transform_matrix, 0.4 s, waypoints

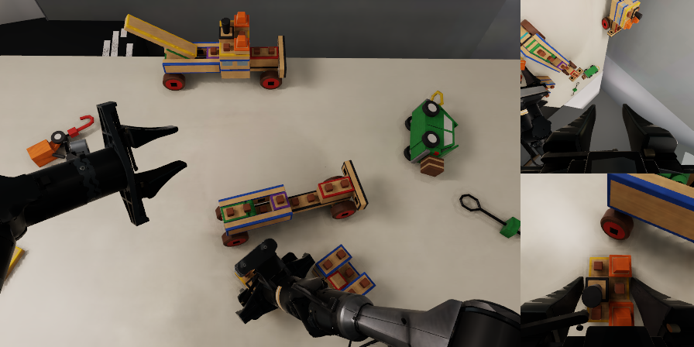R 191 -7 20, 35 33 -87, 65 -76 -3, 76. L 303 121 329, 54 -78 -32, 67 16 72, 45. Camera 9 5 865, 43 -1 -90, 0 -100 1
right matrix: 0.676 0.647 0.354 0.191 0.555 -0.762 0.332 -0.007 0.485 -0.028 -0.874 0.020; gripper: 0.076
left matrix: 0.509 0.674 0.536 0.303 0.604 0.164 -0.780 0.121 -0.613 0.720 -0.324 0.329; gripper: 0.045

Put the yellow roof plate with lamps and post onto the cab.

right matrix: 0.674 0.648 0.355 0.192 0.557 -0.762 0.332 -0.007 0.485 -0.026 -0.874 0.020; gripper: 0.051
left matrix: 0.509 0.674 0.535 0.303 0.603 0.164 -0.780 0.121 -0.614 0.720 -0.323 0.329; gripper: 0.046
